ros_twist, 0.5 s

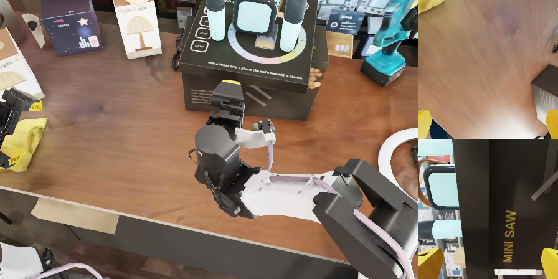R 374 -16 219, 99 -14 -1, -2 -2 -100, 80. L 282 408 173, 52 -26 -82, 74 -34 58, 94. Camera -105 -22 814, 53 6 -84, 11 -99 0

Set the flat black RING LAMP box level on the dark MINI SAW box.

right_twist: {linear: {x: 0.000, y: 0.000, z: 0.003}, angular: {x: 0.01, y: 0.00, z: 0.01}}
right_gripper: {position: 0.080}
left_twist: {linear: {x: 0.000, y: 0.000, z: 0.000}, angular: {x: 0.00, y: 0.00, z: 0.00}}
left_gripper: {position: 0.094}
